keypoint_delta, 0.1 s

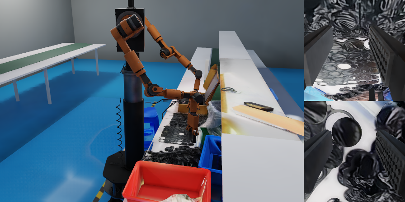R 271 865 1603, 1 100 1, 41 0 -91, 44. L 316 832 1945, -18 87 -46, 92 -1 -38, 37. Base. Camera 909, 0 34 94, 100 0 0

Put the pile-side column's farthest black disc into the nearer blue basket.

R498505514491500504500501498 L500500500504500499496500502 B500500500
